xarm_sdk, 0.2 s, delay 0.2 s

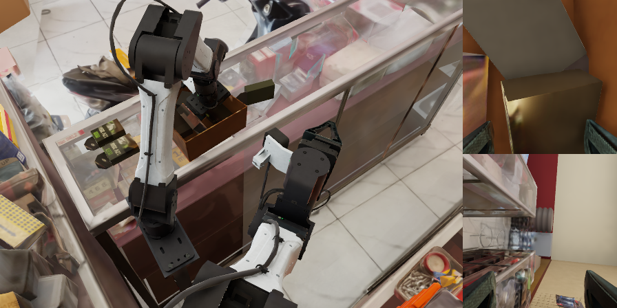R 334 62 392, 83 52 -18, 16 10 98, 63. L 287 445 135, 17 23 -96, 96 19 21, 67. Camera -33 -198 957, 29 48 -83, 85 -52 0
right.set_servo_cartesian([334.4, 61.7, 392.1, 100.7, 0.0, 122.3])
right.set_gripper_position(549)
left.set_servo_cartesian([286.7, 444.7, 134.8, 167.5, -10.8, 103.8])
left.set_gripper_position(581)

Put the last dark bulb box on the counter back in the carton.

right.set_servo_cartesian([334.3, 61.6, 391.9, 100.7, 0.0, 122.3])
right.set_gripper_position(558)
left.set_servo_cartesian([300.4, 454.3, 246.5, 164.3, -13.0, 102.8])
left.set_gripper_position(577)
